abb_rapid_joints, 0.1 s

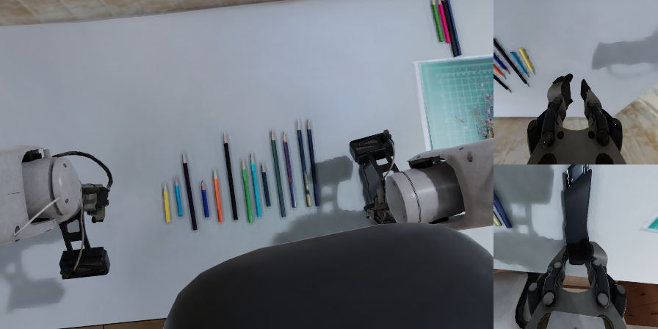R joints 18 -45 -62 -123 48 42 7, 225 -232 24, 0 1 -100, 12 -99 -1, 33. L joints -37 -62 79 -113 116 -18 12, 310 280 82, 0 0 -100, 4 100 0, 14. Camera 192 25 1008, 15 -2 -99, -16 -99 0
T_ROB_R: MoveAbsJ [18.2,-44.5,-62.0,-122.8,47.9,42.5,7.0], vmax, fine, tool0;
T_ROB_R: g_MoveTo 33.1;
T_ROB_L: MoveAbsJ [-37.3,-61.9,78.6,-113.3,115.5,-18.0,12.3], vmax, fine, tool0;
T_ROB_L: g_MoveTo 13.5;

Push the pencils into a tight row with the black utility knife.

T_ROB_R: MoveAbsJ [19.4,-44.1,-62.4,-123.4,47.9,42.7,7.6], vmax, fine, tool0;
T_ROB_R: g_MoveTo 19.9;
T_ROB_L: g_MoveTo 12.5;
